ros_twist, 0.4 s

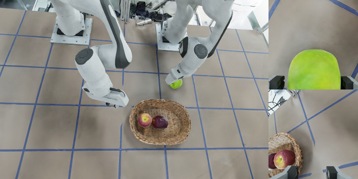R 599 -53 170, 33 33 -89, -32 -84 -43, 38. L 391 339 65, 1 0 -100, 46 -89 1, 76. Camera 809 -25 847, -40 11 -91, 0 99 12

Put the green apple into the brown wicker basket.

right_twist: {linear: {x: 0.000, y: 0.000, z: 0.000}, angular: {x: 0.00, y: 0.00, z: 0.00}}
right_gripper: {position: 0.040}
left_twist: {linear: {x: 0.000, y: -0.001, z: -0.001}, angular: {x: 0.00, y: 0.00, z: 0.00}}
left_gripper: {position: 0.078}
